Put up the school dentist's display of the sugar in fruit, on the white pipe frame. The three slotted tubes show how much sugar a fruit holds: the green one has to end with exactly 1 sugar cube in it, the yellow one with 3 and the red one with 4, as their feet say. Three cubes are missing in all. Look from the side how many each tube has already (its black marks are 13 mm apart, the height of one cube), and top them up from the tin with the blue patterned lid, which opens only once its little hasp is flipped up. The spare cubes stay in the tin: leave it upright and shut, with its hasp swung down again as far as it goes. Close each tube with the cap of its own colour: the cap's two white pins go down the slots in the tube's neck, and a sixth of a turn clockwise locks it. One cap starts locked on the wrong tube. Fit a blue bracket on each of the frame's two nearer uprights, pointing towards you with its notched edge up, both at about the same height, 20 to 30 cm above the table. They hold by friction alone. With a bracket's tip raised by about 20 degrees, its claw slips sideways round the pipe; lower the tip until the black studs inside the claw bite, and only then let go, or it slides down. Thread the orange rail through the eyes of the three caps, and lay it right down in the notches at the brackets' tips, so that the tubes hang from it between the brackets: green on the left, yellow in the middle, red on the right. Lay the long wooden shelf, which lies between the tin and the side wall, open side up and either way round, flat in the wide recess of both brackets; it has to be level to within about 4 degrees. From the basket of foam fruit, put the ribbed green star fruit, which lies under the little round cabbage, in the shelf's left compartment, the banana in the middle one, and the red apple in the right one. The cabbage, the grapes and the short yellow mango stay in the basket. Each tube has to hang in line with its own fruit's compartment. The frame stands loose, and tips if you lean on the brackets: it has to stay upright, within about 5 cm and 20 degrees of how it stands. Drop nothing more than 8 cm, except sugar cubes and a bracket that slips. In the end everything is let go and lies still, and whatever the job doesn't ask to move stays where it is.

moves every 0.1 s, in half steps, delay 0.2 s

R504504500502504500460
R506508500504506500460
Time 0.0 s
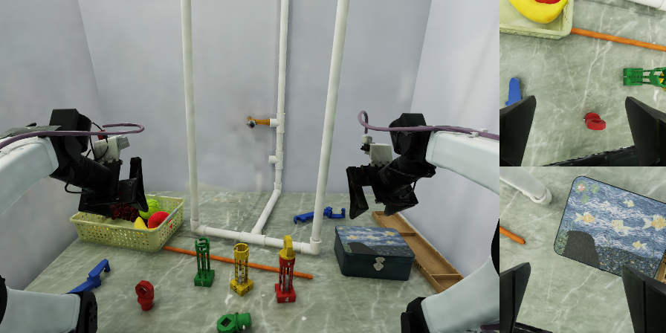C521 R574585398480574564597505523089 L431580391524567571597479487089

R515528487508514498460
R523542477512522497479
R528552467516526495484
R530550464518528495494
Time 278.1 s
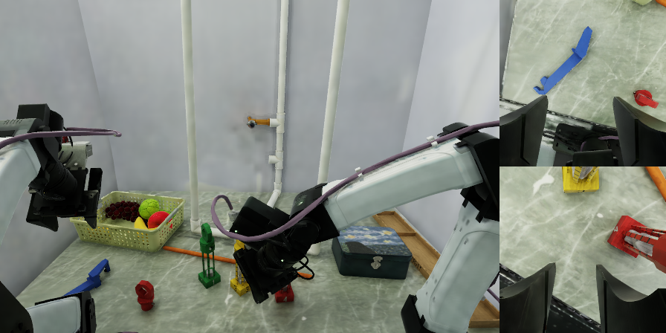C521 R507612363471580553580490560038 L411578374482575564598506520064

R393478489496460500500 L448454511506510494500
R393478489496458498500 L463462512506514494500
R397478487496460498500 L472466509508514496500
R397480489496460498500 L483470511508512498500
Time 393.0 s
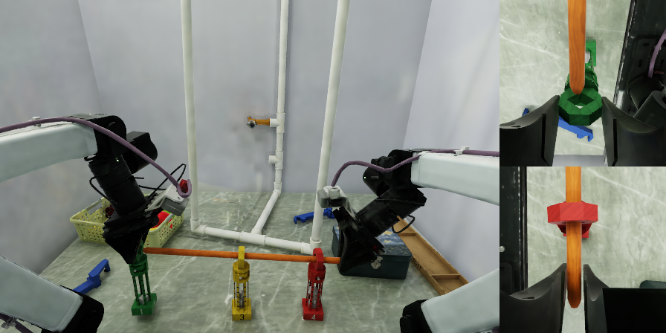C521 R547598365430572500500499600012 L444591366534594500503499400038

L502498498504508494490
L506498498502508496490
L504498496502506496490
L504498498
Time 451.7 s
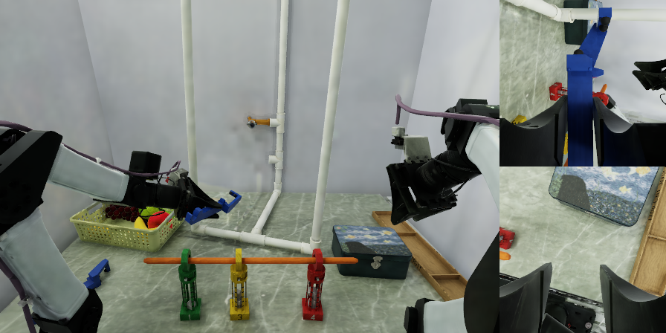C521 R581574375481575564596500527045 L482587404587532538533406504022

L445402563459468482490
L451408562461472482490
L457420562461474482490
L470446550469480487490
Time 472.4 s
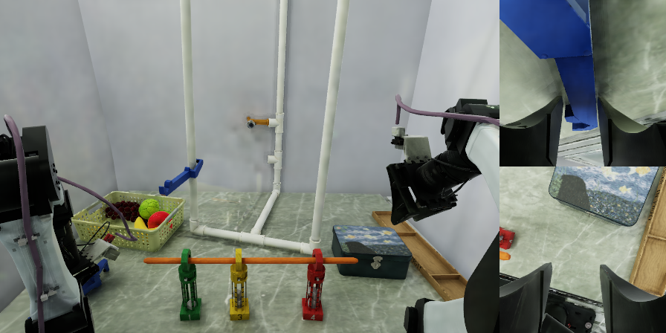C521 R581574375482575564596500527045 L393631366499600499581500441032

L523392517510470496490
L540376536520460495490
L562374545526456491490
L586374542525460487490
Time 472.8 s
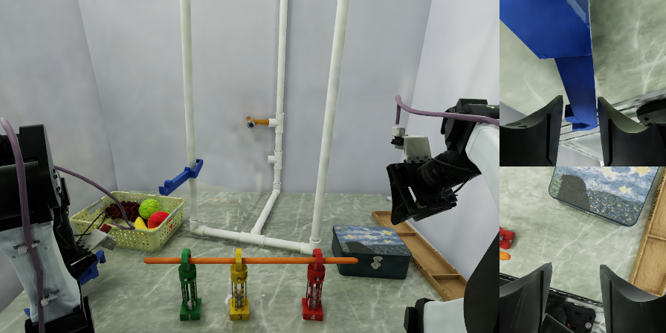C521 R581574375482575564596500527045 L393619367498600502586503450032

L598374537527462485490
L605376525525466485490
L611378515523466485490
L614384504523468483490
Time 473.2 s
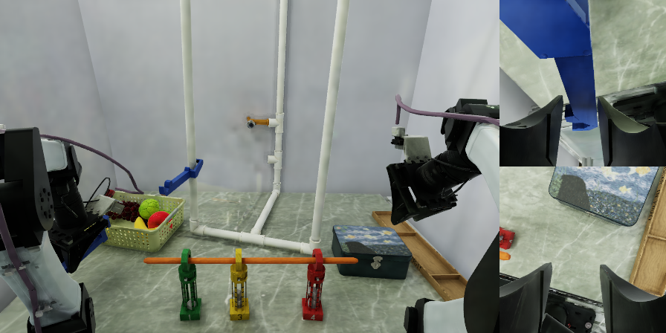C521 R581574375482575564596500527045 L405602375498599516592508462032

L614388496521466483490
L615392486519466483490
L613394482519464483490
L613400478519462483490
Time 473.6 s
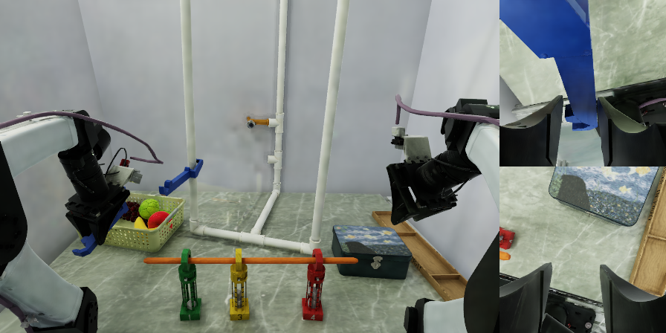C521 R581574375482575564596500527045 L422587377502596527595507469032

L611406477517460481490
L601422483513460481490
L590438492509460482490
L582452500507462482490
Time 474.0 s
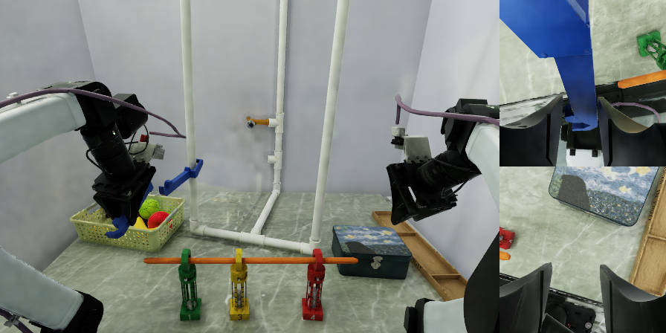C521 R581574375482575564596500527045 L442574374507593536597502475032

L556464503505468486490
L559468511505472486490
L565474521503472484490
L583480526501476484490
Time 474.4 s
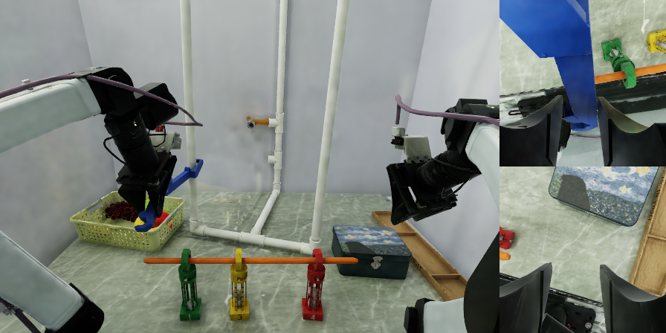C521 R581574375482575564596500527045 L453571374508593536599496486032

L571482523503480486490
L570490533503478486490
L570496543503476484490
L581506552501476484490
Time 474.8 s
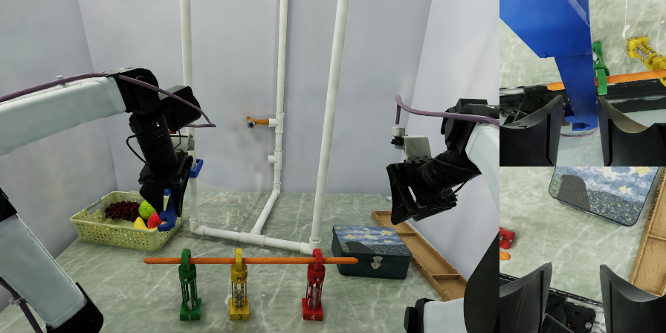C521 R581574375482575564596500527045 L462573375508595531600494493032

L568502545503482486490
L566510545501482486490
L564516545499480484490
L570528549495478484490
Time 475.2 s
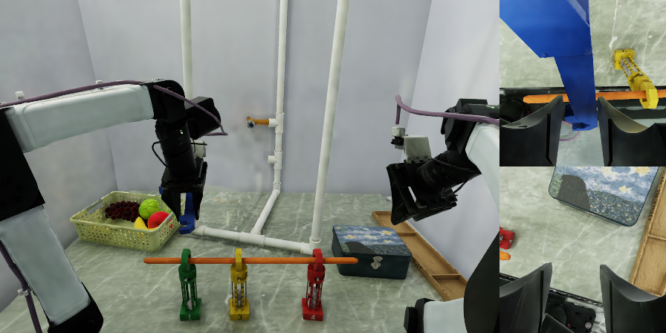C521 R581574375482575564596500527045 L470579380505596527600494503032

L560518541497482484490
L554526539497480486490
L548532540495478486490
L546550544491476488490
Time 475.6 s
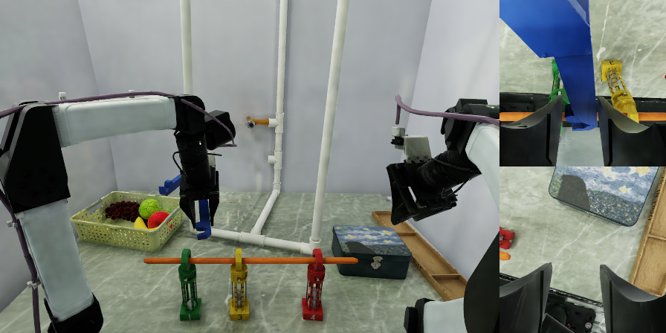C521 R581574375482575564596500527045 L477586385504597523599493511032

L536544536492480490490
L530552533490480493490
L525554529490478493490
L526568533488476493490
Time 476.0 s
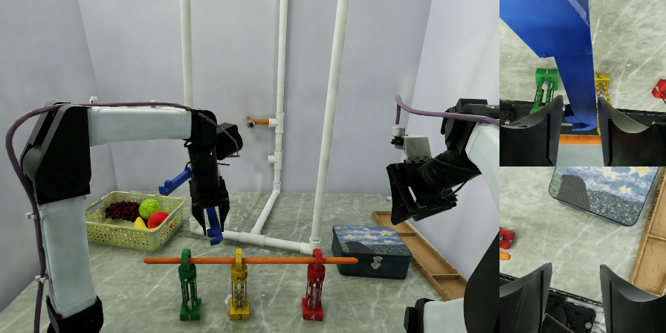C521 R581574375482575564596500527045 L481595390504598518598493520032

L521556525490480494490
L517558523490478494490
L515558523492478494490
L511572525490474494490
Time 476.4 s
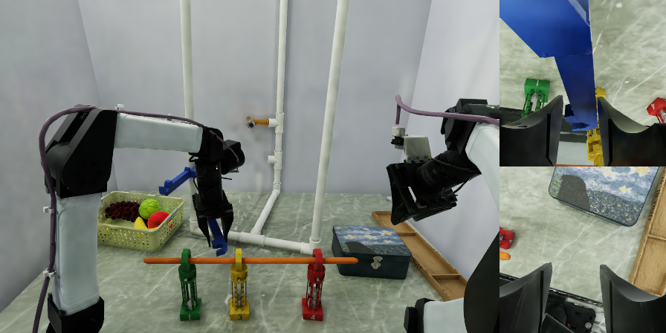C521 R581574375482575564596500527045 L482605393502599511595495529032

L505582522486472499490
L505576520488472499490
L505560516490476496490
L509534514496482496490
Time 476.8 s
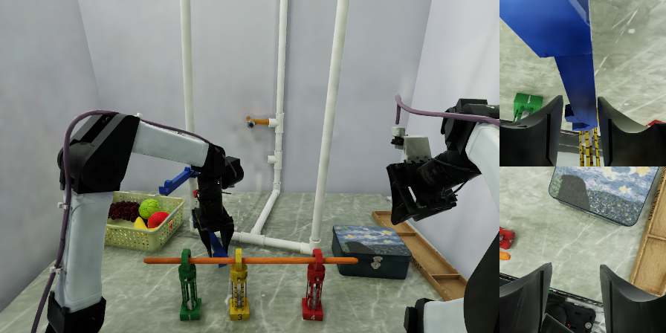C521 R581574375482575564596500527045 L481618395499600504591500540032

L508526510498486496490
L508524508498490496490
L504526502498490498490
L504520502496492498490
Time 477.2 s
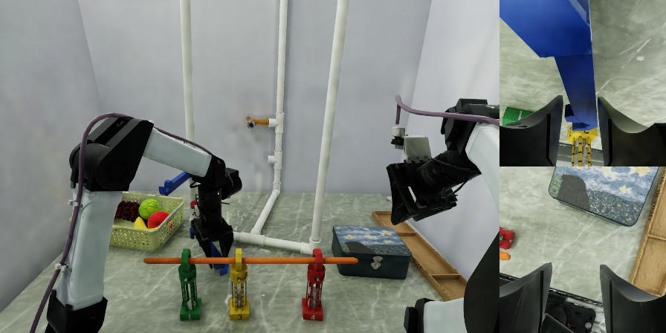C521 R581574375482575564596500527045 L481624396499600502589500546032

L504516502498494498490
L506512504
L504516502
L504516500
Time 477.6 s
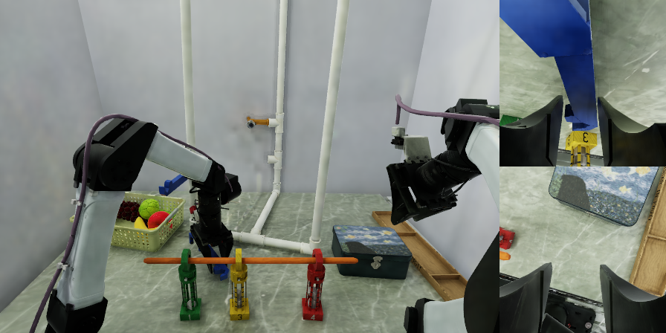C521 R581574375482575564596500527045 L480627396499600501588500547032

L504514498496496500490
L502514496
L504508496
L504504498
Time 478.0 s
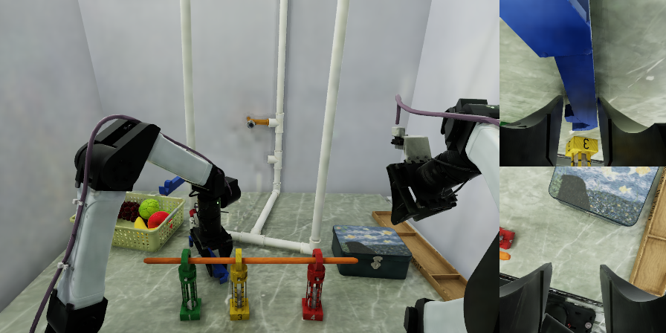C521 R581574375482575564596500527045 L480630396498600501588501547032

L504500500
L506498500
L504498500
L504498498
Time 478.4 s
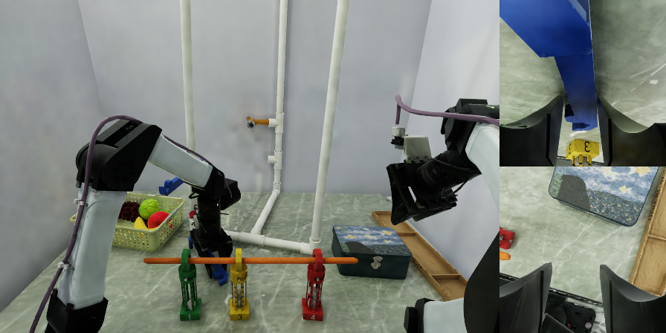C521 R581574375482575564596500527045 L480631396498600500588501547032

L504498500
hold
hold
L502496502
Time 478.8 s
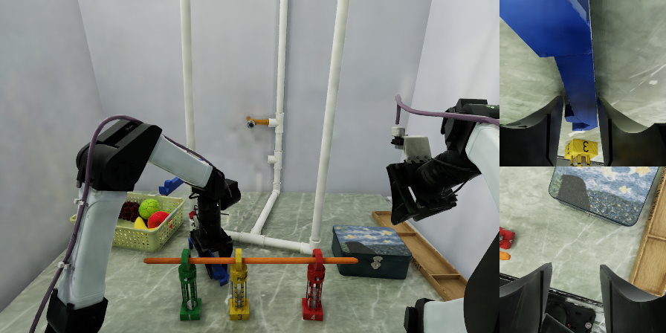C521 R581574375482575564596500527045 L480631395499600500587501548032

L504496504
L502496504
L502496504
L502496504
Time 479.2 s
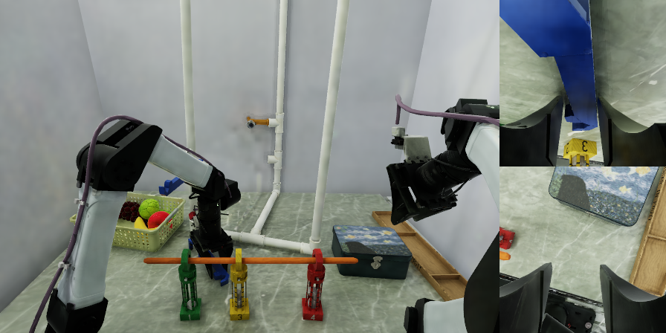C521 R581574375482575564596500527045 L480631395499600500587501549032

L502496504
L502498502
hold
hold
hold
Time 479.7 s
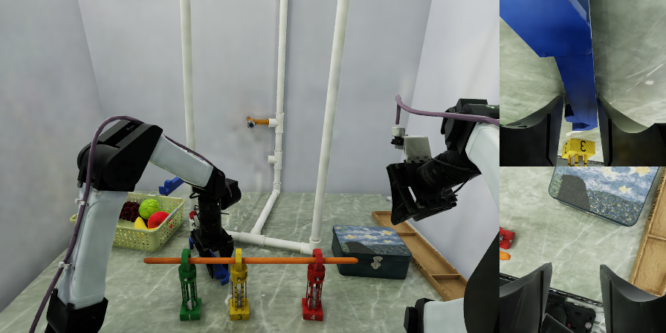C521 R581574375482575564596500527045 L481631396499600500587501549032

L500498500500500502521
L500498500500500502521
L500498500500500500520
hold
L498502496
L498502496
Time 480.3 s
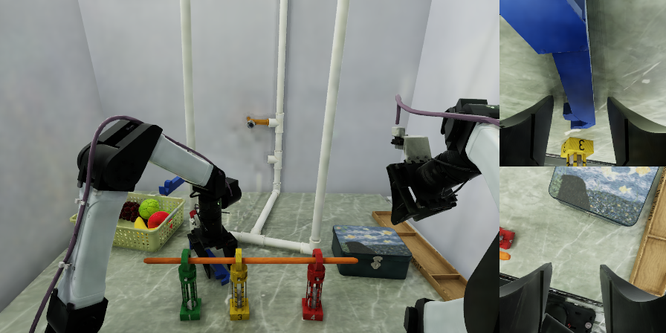C521 R581574375482575564596500527045 L481630396500600500587500549052

L498502496
R502500500500502500500 L498502494
R504500502 L498502494
R502502504500508500500 L494496490496500502500
R500502508500514498500 L489490489494500504500
R477508521502516498500 L489466487494500504500
R456514532506516498500 L491442488
R438520537506514500500 L502428500504500502500
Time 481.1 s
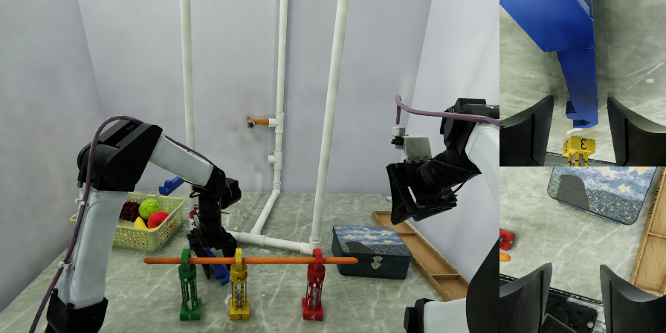C521 R580574375483575564597500525045 L480630395498600498587503549052

R438520541508516502500 L510422507510500500500
R438518545510516504500 L514422509514500499500
R464508540510518502500 L510442506512500499500
R462512540510514504500 L520448497516502503500
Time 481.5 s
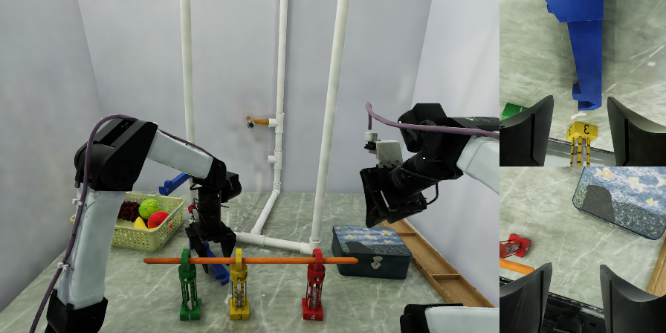C521 R566578378479574564595500530045 L480622395497600497587504550052

R454514542508508504500 L530450491522502505500
R434524543508502504500 L542444490528502505500
R446518537506500502500 L536446498526500501500
R446518539508502504500 L516432501528504503500
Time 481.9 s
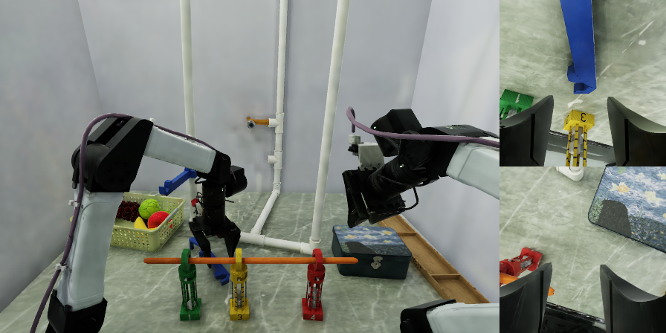C521 R558581381478573564595501532045 L485618392495600502588504548052

R444518541508502504500 L496422498528508505500
R430522541508500504500 L487410489532514508500
R442516535508500504500 L490422493528514505500
R444518537508502504500 L476422493528518505500
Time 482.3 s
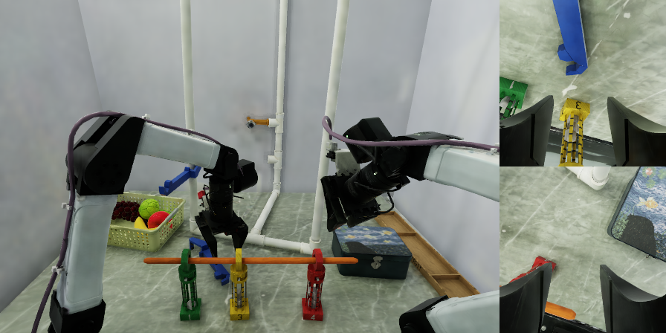C521 R548585385474574562593502536045 L486611390494599511590501545052

R440518537510502506500 L456424500526520507500
R424524540508498504500 L440418497527526511500
R440522533506500504500 L448434499522522509500
R442520533508502504500 L440442497521524511500
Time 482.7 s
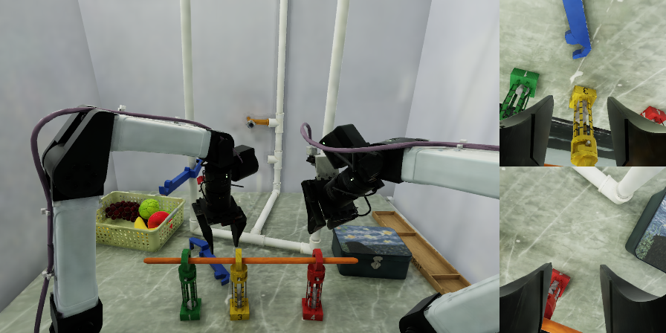C521 R538590388471574561592503540045 L484601387495597522593497537052

R438518535510502504500 L432448495521526513500
R422524536508498504500 L422444494521530513500
R439520531506500504500 L432454497519524511500
R438512535508502504500 L428454500519524511500
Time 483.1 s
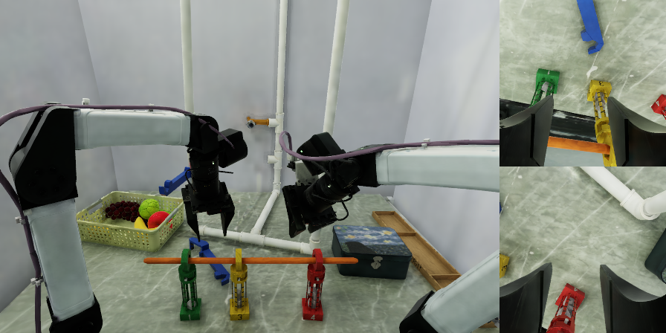C521 R528595391469574559590503543045 L477592385496595529597496526052

R430502537512502505500 L424462500519526513500
R412506540512500505500 L414460496519530515500
R432500535510502506500 L432466499519524511500
R432496537510504507500 L434464499519526511500
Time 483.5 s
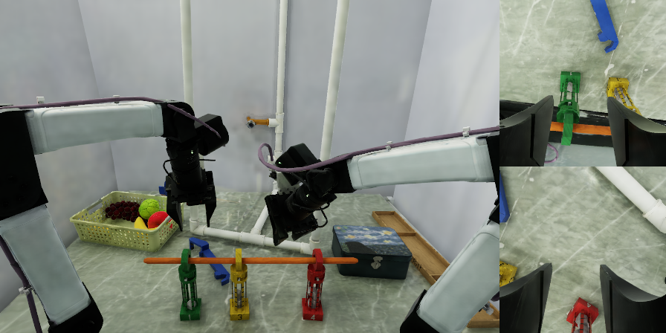C521 R518601393468576557589503546045 L467585384498593536599496516052

R428494540512504507500 L432470499519528511500
R410500540512502505500 L422468498519532511500
R402512537510502504500 L418466496522536509500
R404514537508504504500 L426466492522540507500
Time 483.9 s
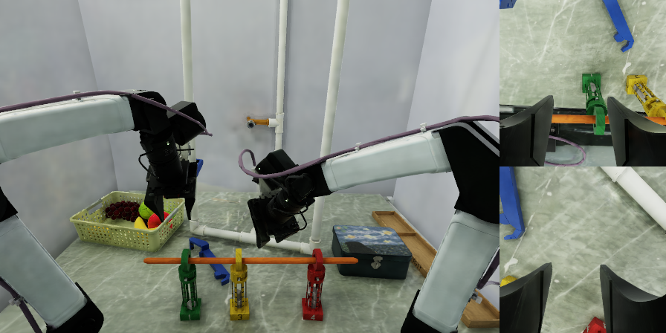C521 R508605396467576556588503548045 L457579384500590544600497505052

R406510539510504504500 L431474491520542505500
R406508539510504504500 L438480495520544505500
R408510537510504504500 L440486497522548503500
R413510532510504504500 L448488501522548503500
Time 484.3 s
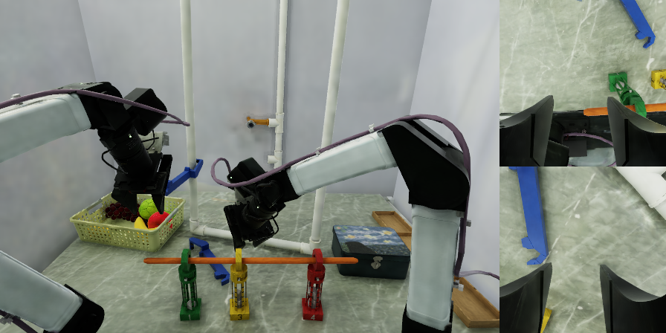C521 R494610399466576555587502550045 L444574381506586551600498493052

R423510530508504504500 L448492503526548501500
R435508529508504502500 L450494508528546501500
R445504529508504502500 L452500510528542501500
R463502524508504502500 L467500514526536501500
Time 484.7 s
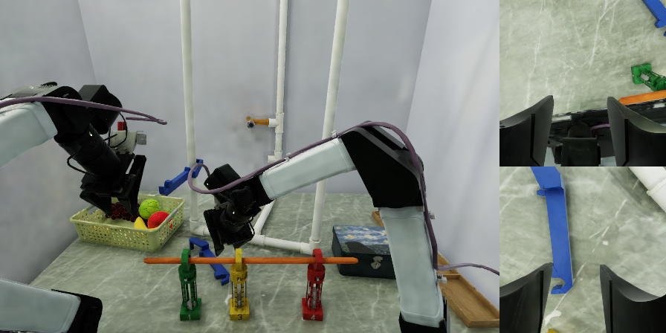C521 R482614402466576555586502551045 L431574378511583555598499482052

R479500517508504502500 L479500515524532501500
R487496513508504502500 L487500517520526501500
R485494515508504502500 L489502517518522499500
R485494513508504502500 L489500515516516499500
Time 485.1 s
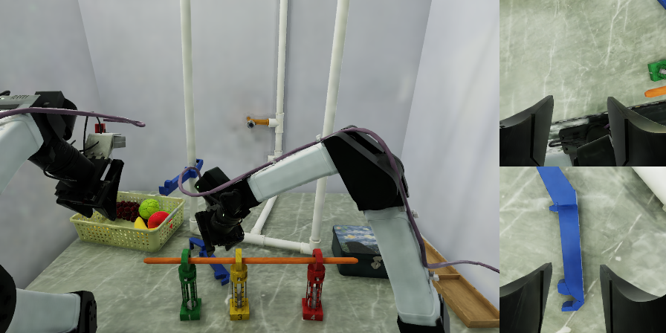C521 R479616403465576555586502552045 L424575376515578560597500476052

R487494515508504502500 L495498514514514499500
R487492513508504502500 L497498512512512501500
R489488515508504502500 L496500510510508500500
R489488515508504502500 L490504508508502500500
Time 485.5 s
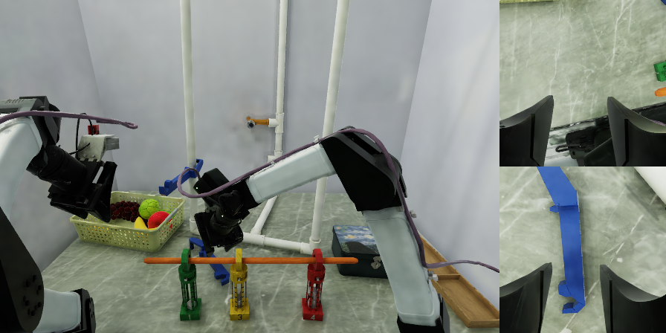C521 R478617403466577554586502552045 L422575377517576562596500473052

R489488515508504502500 L490504508506500500500
R491492510508504502500 L496502508506502500500
R494494506504502502500 L500500510506504500500
R498498504 L502500510506506500500
